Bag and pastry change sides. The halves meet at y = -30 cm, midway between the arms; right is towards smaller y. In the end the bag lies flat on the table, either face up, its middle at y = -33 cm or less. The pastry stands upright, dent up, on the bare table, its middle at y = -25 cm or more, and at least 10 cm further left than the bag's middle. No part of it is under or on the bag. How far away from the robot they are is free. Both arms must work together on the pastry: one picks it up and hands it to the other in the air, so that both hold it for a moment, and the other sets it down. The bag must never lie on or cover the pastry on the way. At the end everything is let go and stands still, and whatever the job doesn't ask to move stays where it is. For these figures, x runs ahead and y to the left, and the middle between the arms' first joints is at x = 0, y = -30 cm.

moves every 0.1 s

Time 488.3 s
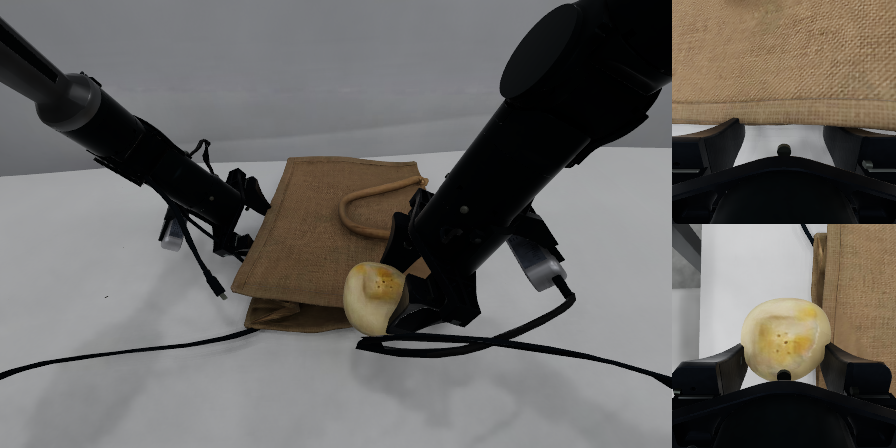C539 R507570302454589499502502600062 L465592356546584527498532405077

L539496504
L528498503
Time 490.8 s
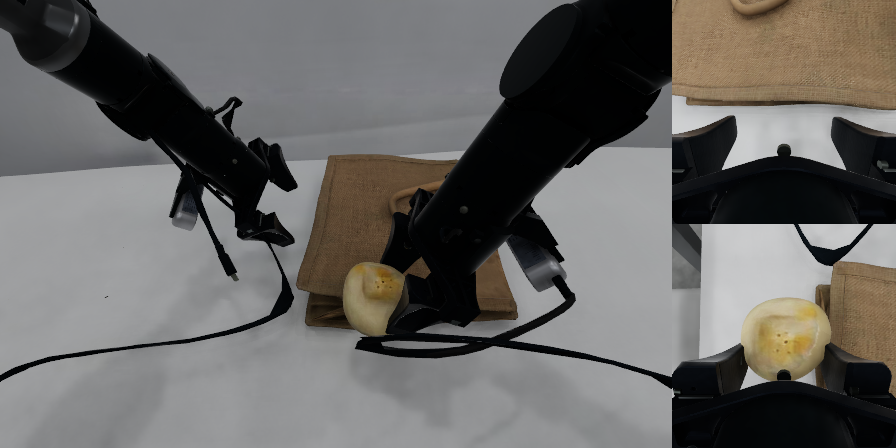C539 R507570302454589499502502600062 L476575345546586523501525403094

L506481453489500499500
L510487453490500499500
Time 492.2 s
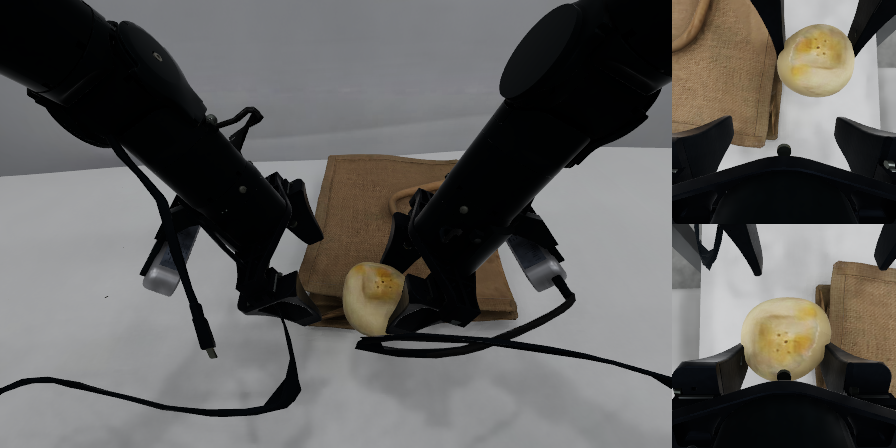C539 R507570302454589499502502600062 L487568308546589504501504400099

L503497485496499499500
L502498486497499499500
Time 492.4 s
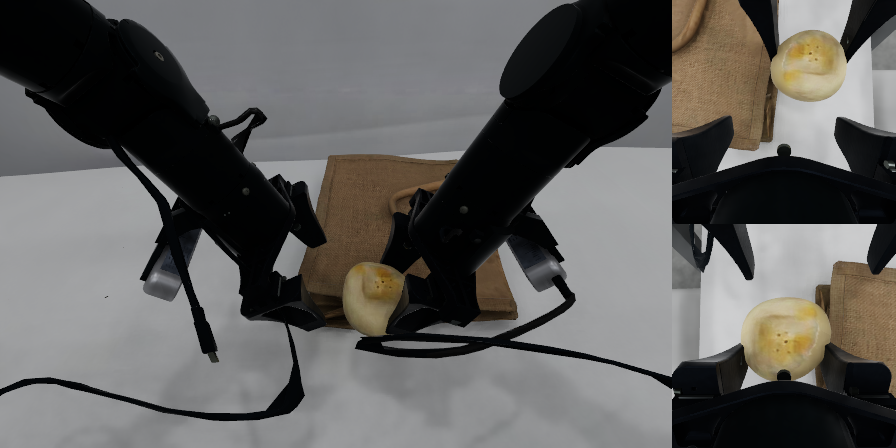C539 R507570302454589499502502600062 L488567307546589503501503400099

L501498486497499499500
L502498486497499499500
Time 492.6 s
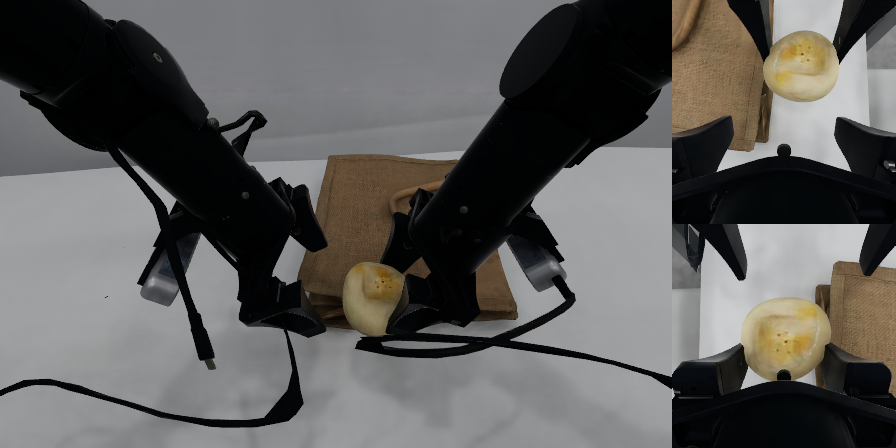C539 R507570302454589499502502600062 L489567305546589502500502400099

L502498487497498499500
L501498490497498499500
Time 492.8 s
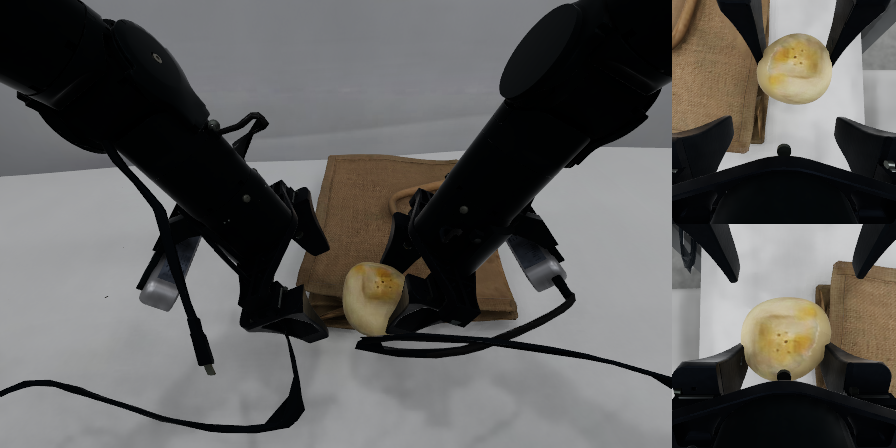C539 R507570302454589499502502600062 L489567304546589502500502400099

L500498493497498499500
L499498495
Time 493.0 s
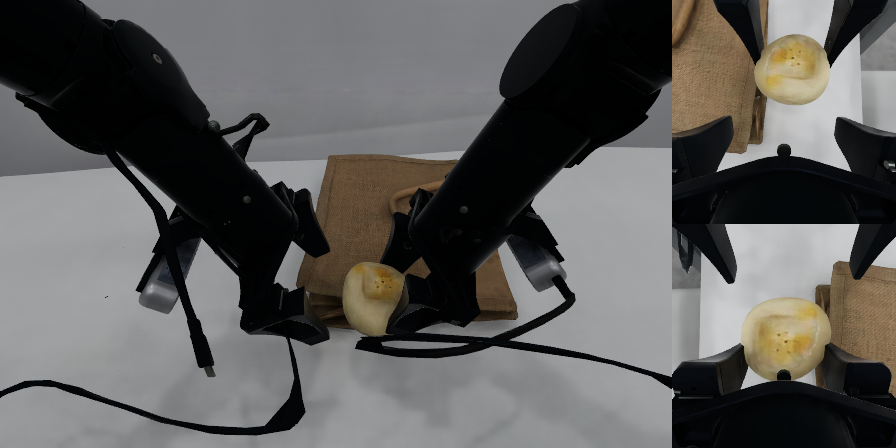C539 R507570302454589499502502600062 L489567303546589501501501400099

L499498496
L499498496
L499498495
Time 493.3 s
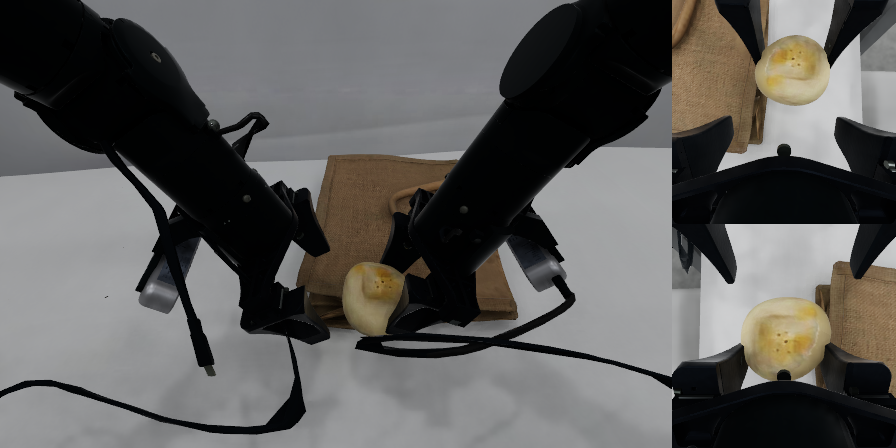C539 R507570302454589499502502600062 L489567303546589502501501400099

L499499496
L499500496
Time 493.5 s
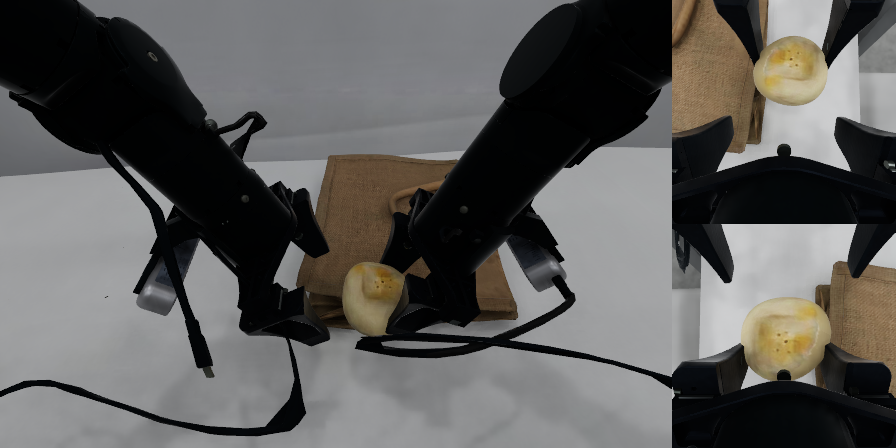C539 R507570302454589499502502600062 L489567303547589501502500400099

L499500498
hold
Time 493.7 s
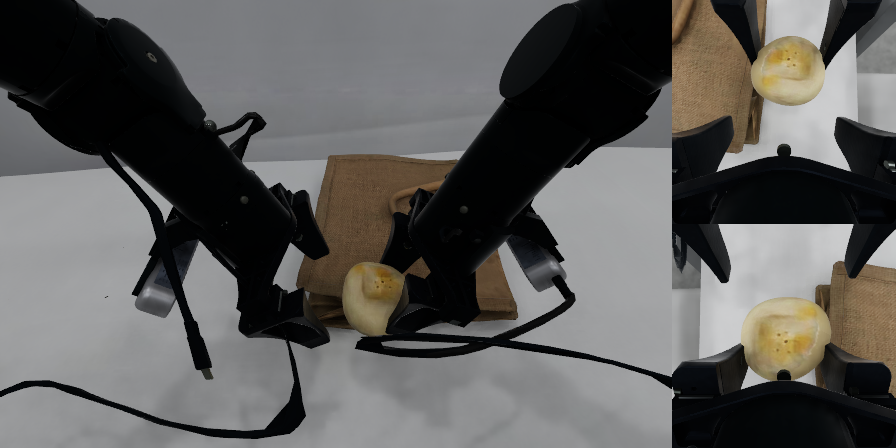C539 R507570302454589499502502600062 L489567302547588500502499400099

hold
hold
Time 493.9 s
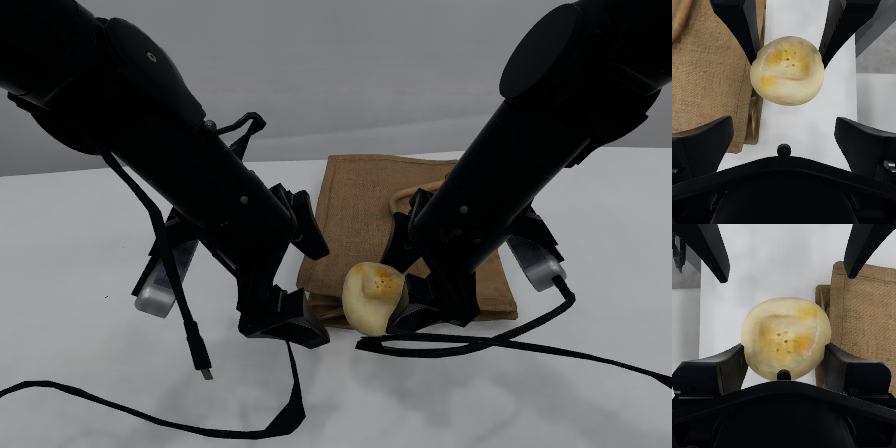C539 R507570302454589499502502600062 L489567302547588500502499400099

hold
L509504499
L516507499500501501500
L519509500
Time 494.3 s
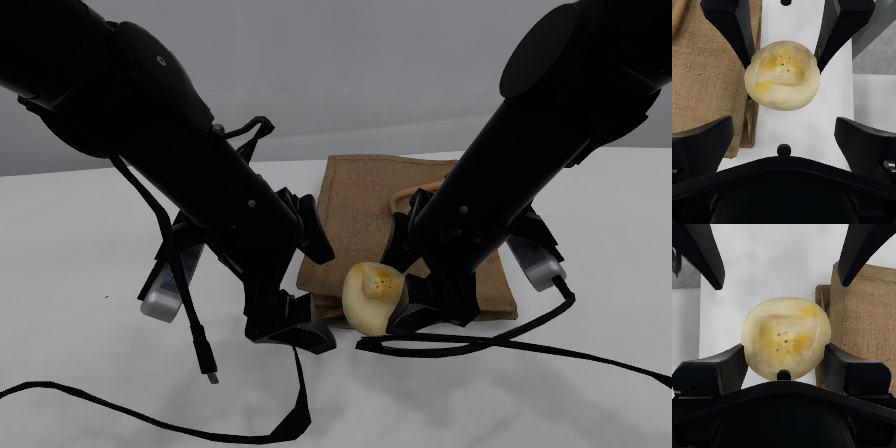C539 R507570302454589499502502600062 L491567300547588498501498400099

L519510503
L514507505
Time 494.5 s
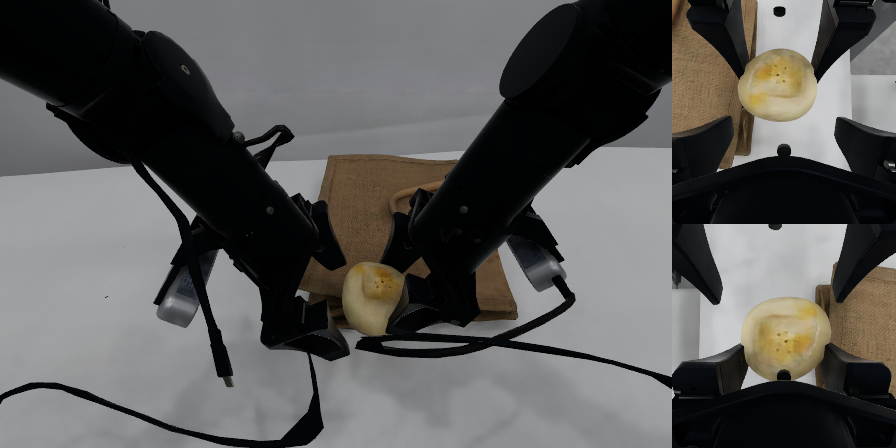C539 R507570302454589499502502600062 L494569300546589497500497400099

L512505506
L512504506
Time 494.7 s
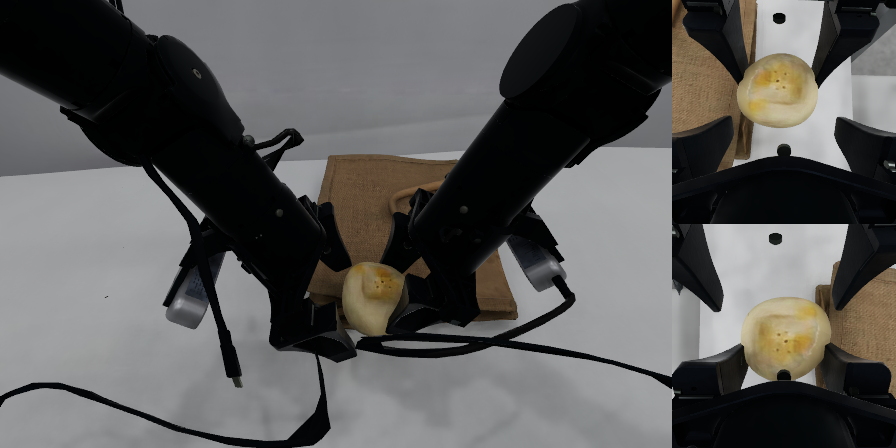C539 R507570302454589499502502600062 L495569300546589498500497400099

L512504506
L512503506
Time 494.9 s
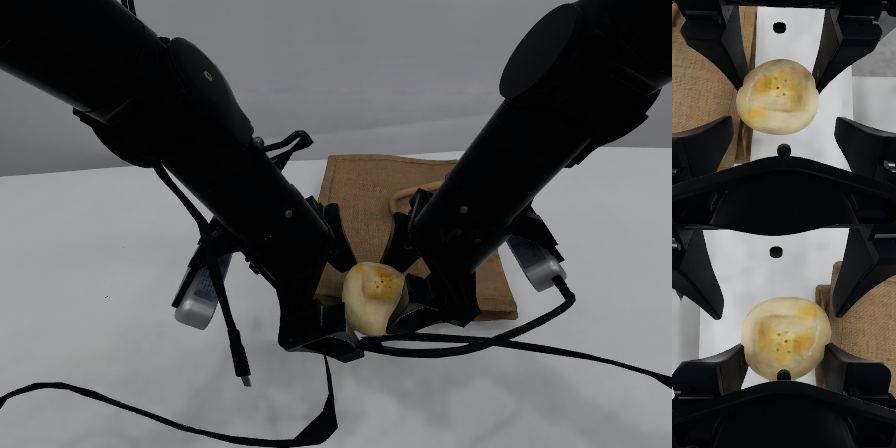C539 R507570302454589499502502600062 L497570300546589498501497400099

L512503506
L511503506
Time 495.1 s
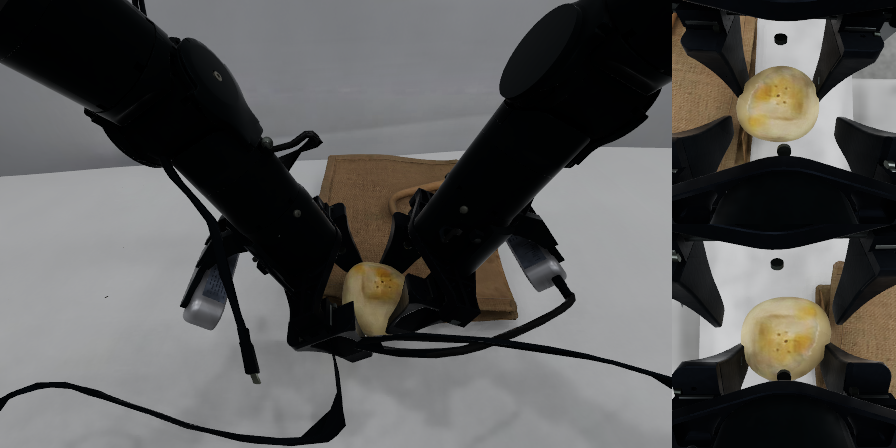C539 R507570302454589499502502600062 L498570300546589498501497400099

L508503505503500500494
L505503505503501500494
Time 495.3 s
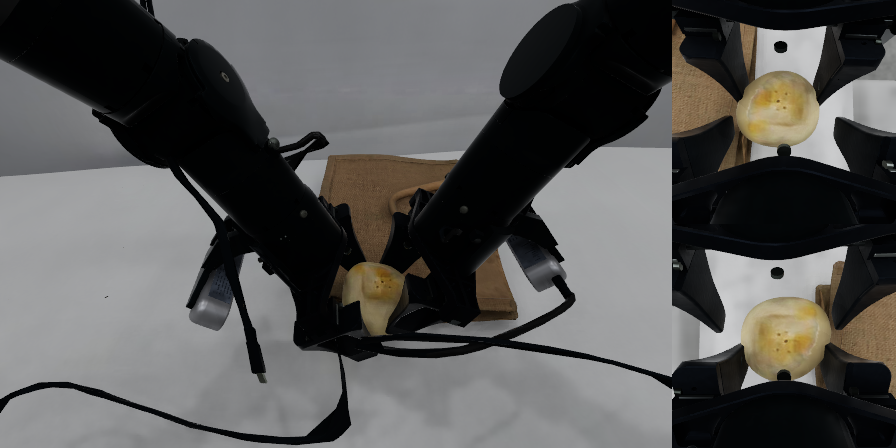C539 R507570302454589499502502600061 L499570300546589498501497400096

L503503506503501500488
L503503505502501500488
